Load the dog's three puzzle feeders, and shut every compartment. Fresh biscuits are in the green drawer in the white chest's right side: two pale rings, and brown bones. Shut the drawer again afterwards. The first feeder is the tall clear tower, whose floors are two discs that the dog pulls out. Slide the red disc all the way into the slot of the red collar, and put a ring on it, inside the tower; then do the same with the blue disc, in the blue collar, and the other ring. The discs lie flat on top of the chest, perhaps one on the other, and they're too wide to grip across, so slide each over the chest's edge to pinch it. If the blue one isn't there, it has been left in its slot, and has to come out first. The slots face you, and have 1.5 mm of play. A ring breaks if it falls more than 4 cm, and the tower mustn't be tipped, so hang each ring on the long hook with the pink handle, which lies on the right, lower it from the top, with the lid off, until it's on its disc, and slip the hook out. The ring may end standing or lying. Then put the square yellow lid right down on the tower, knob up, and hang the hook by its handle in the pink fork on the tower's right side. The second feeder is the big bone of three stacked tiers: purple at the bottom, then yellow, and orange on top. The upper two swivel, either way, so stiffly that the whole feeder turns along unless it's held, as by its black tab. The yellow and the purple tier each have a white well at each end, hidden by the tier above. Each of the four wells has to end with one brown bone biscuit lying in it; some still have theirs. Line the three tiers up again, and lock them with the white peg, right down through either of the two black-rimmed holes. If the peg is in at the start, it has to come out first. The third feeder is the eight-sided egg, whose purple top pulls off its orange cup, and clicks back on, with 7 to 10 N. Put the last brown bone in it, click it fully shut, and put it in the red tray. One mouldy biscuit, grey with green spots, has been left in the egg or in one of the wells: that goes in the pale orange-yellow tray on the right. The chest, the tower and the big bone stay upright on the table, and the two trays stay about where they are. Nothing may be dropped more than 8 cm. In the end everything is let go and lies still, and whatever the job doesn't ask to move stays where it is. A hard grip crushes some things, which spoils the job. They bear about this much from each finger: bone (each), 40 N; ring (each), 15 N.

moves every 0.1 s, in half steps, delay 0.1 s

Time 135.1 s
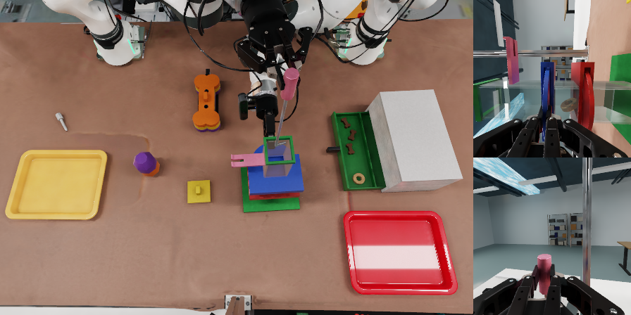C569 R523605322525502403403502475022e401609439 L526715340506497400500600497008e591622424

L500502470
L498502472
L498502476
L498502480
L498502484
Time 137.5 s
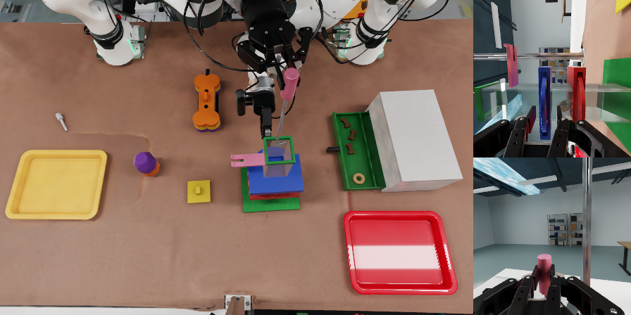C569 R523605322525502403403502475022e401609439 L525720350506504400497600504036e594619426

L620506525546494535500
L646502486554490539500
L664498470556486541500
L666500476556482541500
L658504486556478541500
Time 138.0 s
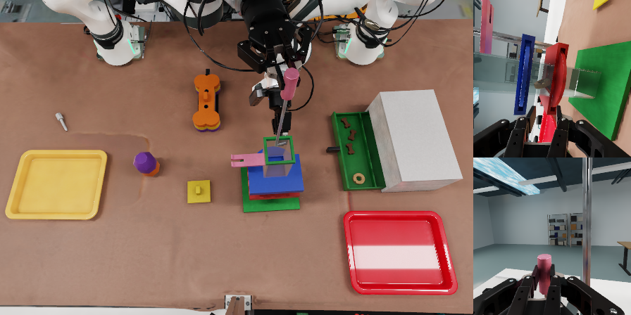C569 R523605322525502403403502475022e401609439 L542725345504538407477591536036e607609432

L648510492556474539523
L640514492556472539523
L634518490556468537522
L630520488558468533509
L624520483558466529500
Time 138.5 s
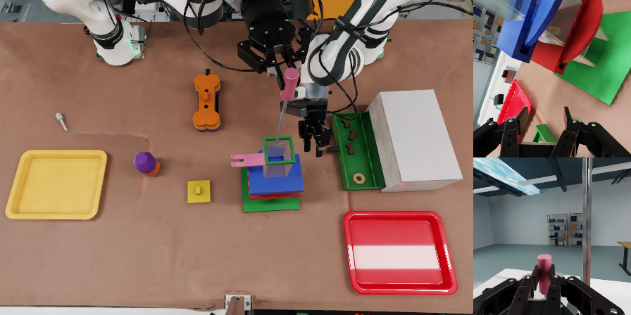C569 R523605322525502403403502475022e401609439 L570732340505574433451560563058e621601439

L612516477554466529500
L576506481538474522500
L562506483532476520500
L538508494526480516500
L544518493532478516500
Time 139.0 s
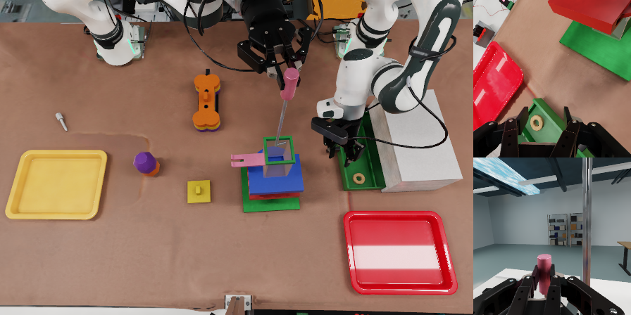C569 R523605322525502403403502475022e401609439 L585733335504589454437538567058e628601438

L540518496528480514500
L564526489538474514500
L584532481548468513500
L590536473554466513500
L586540467554464513500
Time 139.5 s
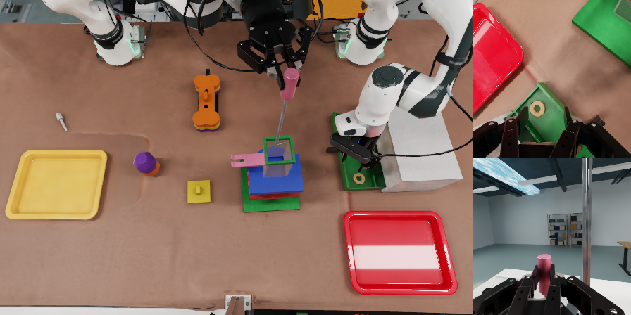C569 R523605322525502403403502475022e401609439 L600737333504597478425518564058e632604433

L560558471544470513500
L532574480536476512500
L502586492524484510500e515556422
L488586500516488508500e503548436
L484560504510492506500
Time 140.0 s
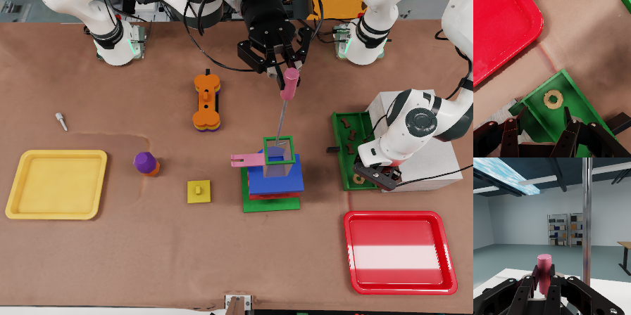C569 R523605322525502403403502475022e401609439 L611749328501600498418502556058e639611421

L482528504506494504500
L484504500502494502500
L490492500500494500500
L492490502500494500500
L492492506502494500500
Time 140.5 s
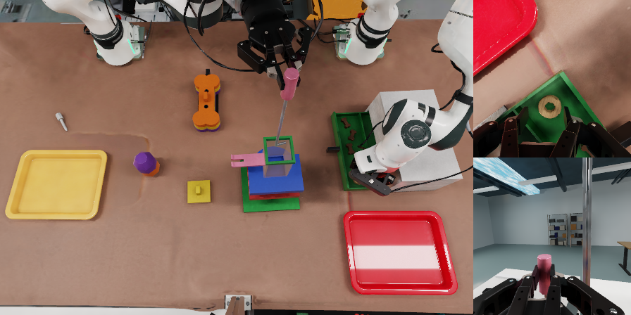C569 R523605322525502403403502475022e401609439 L610754328500600499418500557058e640615417

L494494508502494500500
L496494508
L500492508
L502492506
L504492506
